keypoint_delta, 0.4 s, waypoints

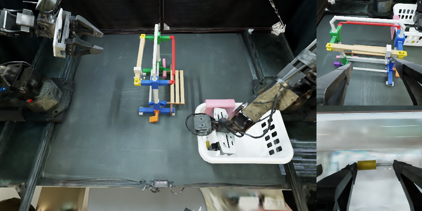R 167 656 225, -34 94 -3, -1 3 100, 49. L -178 379 429, 93 36 11, 13 -3 -99, 59. Camera 674, -2 87 50, 100 2 0

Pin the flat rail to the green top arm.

R513392498501501508501500494 L500500500501500496499500505
